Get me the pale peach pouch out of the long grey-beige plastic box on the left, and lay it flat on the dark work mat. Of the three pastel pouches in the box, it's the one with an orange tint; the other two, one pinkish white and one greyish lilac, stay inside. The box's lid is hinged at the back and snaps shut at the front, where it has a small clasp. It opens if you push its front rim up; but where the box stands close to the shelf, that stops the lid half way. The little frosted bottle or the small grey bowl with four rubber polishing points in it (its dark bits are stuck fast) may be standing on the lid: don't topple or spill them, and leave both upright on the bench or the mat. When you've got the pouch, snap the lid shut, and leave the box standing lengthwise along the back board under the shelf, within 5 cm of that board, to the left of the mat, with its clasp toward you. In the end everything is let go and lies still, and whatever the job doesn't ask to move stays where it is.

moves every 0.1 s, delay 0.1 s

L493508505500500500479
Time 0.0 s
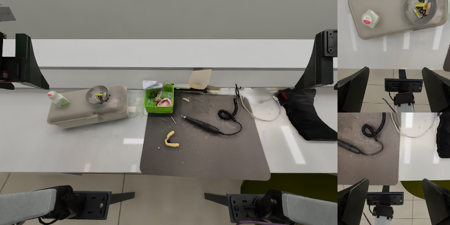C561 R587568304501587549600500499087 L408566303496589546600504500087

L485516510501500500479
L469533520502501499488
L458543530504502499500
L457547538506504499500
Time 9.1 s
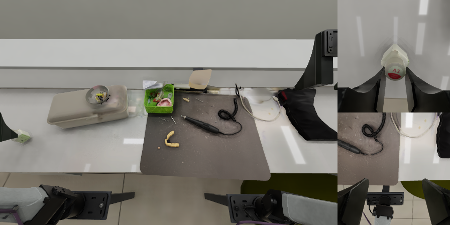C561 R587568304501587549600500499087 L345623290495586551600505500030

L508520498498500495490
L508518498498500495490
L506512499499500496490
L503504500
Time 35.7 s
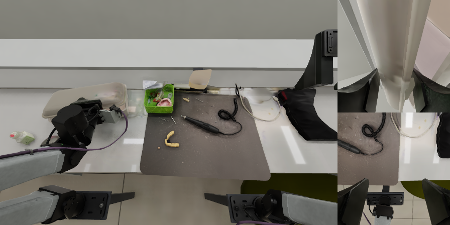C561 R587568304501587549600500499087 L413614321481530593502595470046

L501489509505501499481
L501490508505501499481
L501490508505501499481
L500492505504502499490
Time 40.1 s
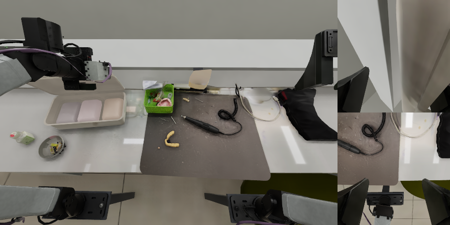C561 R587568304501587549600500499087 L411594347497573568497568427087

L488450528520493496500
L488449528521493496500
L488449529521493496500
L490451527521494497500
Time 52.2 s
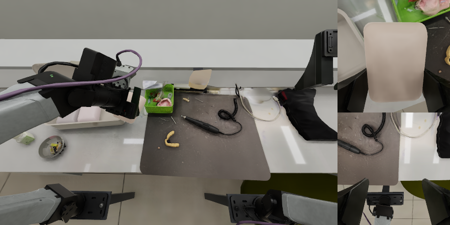C561 R587568304501587549600500499087 L465610308530583548587497451079

L571497463501545500490
L572500466501542500490
L572505465500538500490
L573506465500535500490
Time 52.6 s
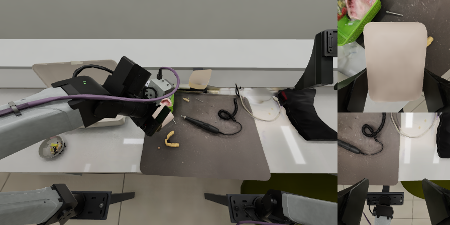C561 R587568304501587549600500499087 L489610298547583530558497418079

L573506466500534499490
L573506466500533498490
L571507467500533498490
L568509467500533499490
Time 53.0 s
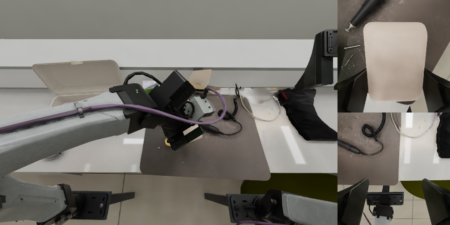C561 R587568304501587549600500499087 L514614289554583513527497404079

L553519471500527499490
L538529475499521500490
L517539484499513501490
L511541494499507499490
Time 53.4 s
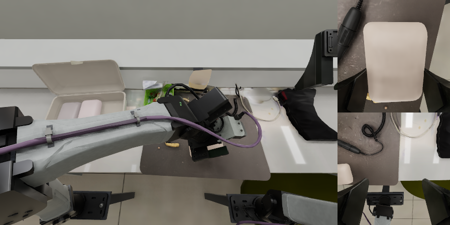C561 R587568304501587549600500499087 L528622281553584499505496400079

L508535500500504496490
L503533499500503497490
L501529498500503498490
L501524498499503498490
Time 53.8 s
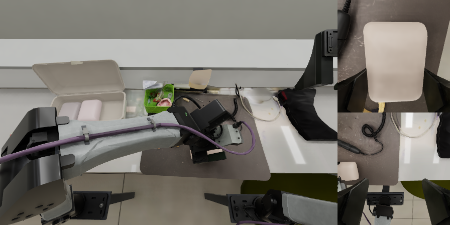C561 R587568304501587549600500499087 L530631282555584499503497400079

L500517498499503498490
L499512497499503498490
L498510496
L497510496
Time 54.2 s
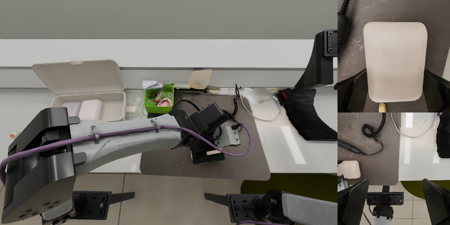C561 R587568304501587549600500499087 L531633282556583500503498400079

L496510495
L495510495498502500490
L495509496
L498504498
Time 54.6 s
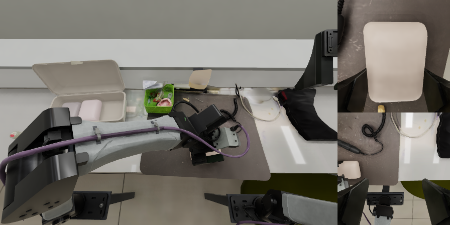C561 R587568304501587549600500499087 L530635281556583498502497400079

hold
hold
hold
hold
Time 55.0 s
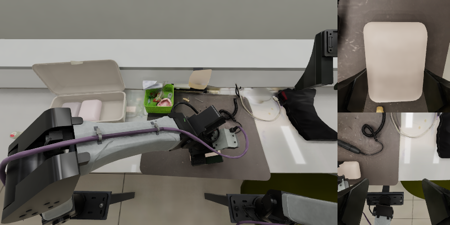C561 R587568304501587549600500499087 L531635281557582497501496400079

hold
L499502500
L499504500
L499504500500500501514
L499504500500500501509
L498503500500500501508
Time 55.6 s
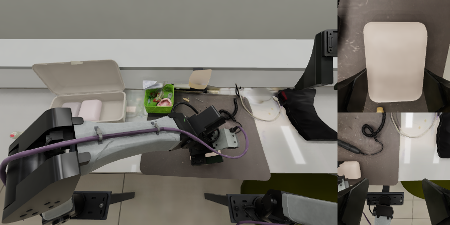C561 R587568304501587549600500499087 L531635281557582497501496400087

L498503500
L496504499
L495505499
L494501500
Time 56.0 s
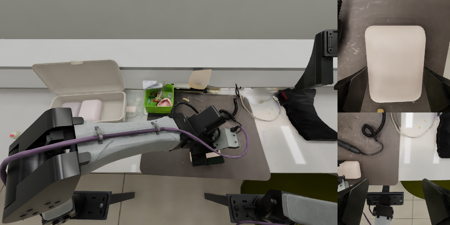C561 R587568304501587549600500499087 L532635281558581497500497400087

L493498500
L490489499
L487479499
L483465499
L480450500
L471436504502499502500
L466428508503498502500
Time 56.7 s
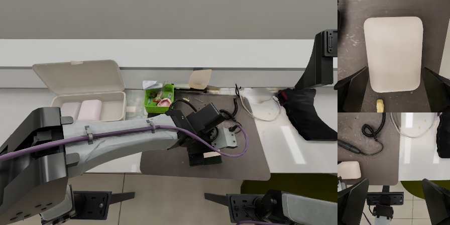C561 R587568304501587549600500499087 L527629281556583497500496400087

L451433517506497505500
L438443524508496509500
L424455530511495513500
L418460533513495516500
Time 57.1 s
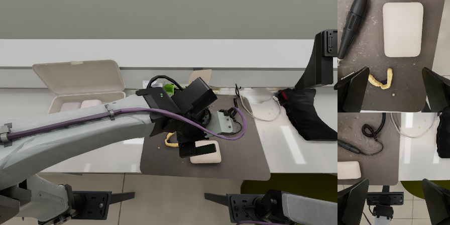C561 R587568304501587549600500499087 L514612288554584504503502400087

L415461534514495517500
L414462533514495517500
L414462532514496517500
L414460532515496517500
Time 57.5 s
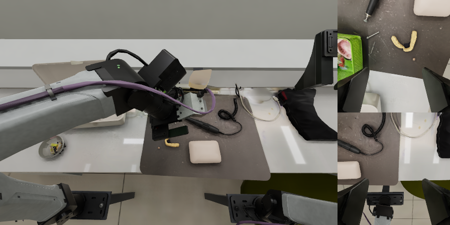C561 R587568304501587549600500499087 L492603300542589518509515402087

L415459532515496517500
L415458531515496518500
L416459530515497518500
L416460529515497518500
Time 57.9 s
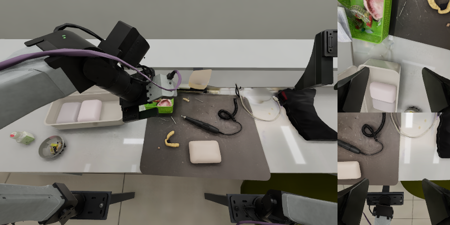C561 R587568304501587549600500499087 L469593312530590532511530405087

L417462529514497518500
L419464529514497518500
L421468532514497517500
L422473533513498516500
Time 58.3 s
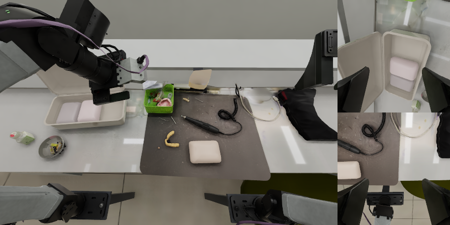C561 R587568304501587549600500499087 L446587324515589543511542410087

L424477539513498515500
L427480546515499514500
L435486550514499513500
L441493552512500512500
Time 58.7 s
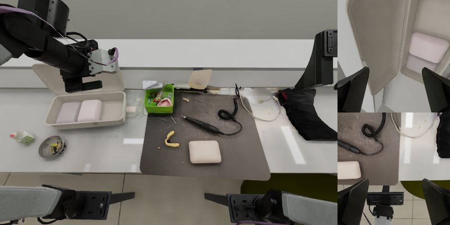C561 R587568304501587549600500499087 L422584335504585552510552415087

L456494542510500510500
L468490532510501508500
L483485520508501506500
L490484512506500504500
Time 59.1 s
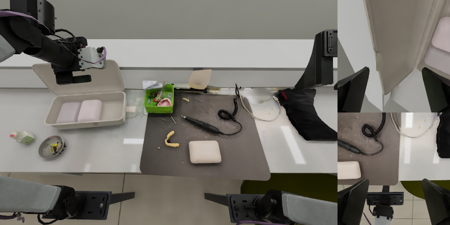C561 R587568304501587549600500499087 L411587344498582557506557418087

L493487507504499503500
L493488505504498503500
L493489504503498502500
L493489504503498502500
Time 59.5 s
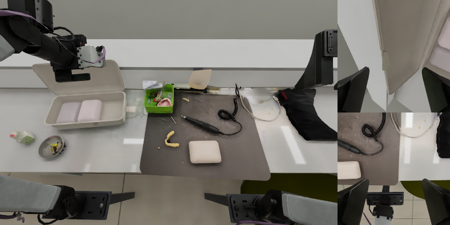C561 R587568304501587549600500499087 L411586346498581558505558419087

L494491503503498502500
L496495501
L497498500
L498499499
